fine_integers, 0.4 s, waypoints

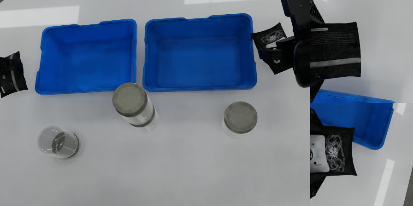R 535 -381 108, 49 17 -86, 33 -94 0, 65. L 490 398 96, 21 4 -98, 23 -97 1, 77. Camera 148 -190 841, 30 17 -94, 3 -99 -16
53547,-38112,10757,-29050,-4927,-8098,6500,49005,39844,9611,-30885,-3627,-3296,7694

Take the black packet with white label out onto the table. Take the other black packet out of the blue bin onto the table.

53496,-42268,4287,-29310,-3756,-8372,2366,48475,41936,2201,-30988,-2306,-3232,3625
